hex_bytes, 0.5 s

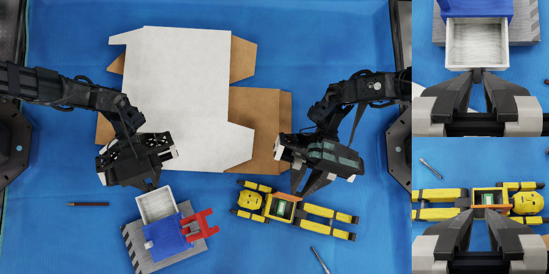R 199 712 44, -24 63 -74, -96 -4 28, 12. L -94 742 52, 24 73 -64, -94 -1 -35, 8. Camera 789, 2 98 20, 100 -2 0

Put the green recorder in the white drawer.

7FB7FC8018027F87F2A437EE8018077DE7FF7FDA50
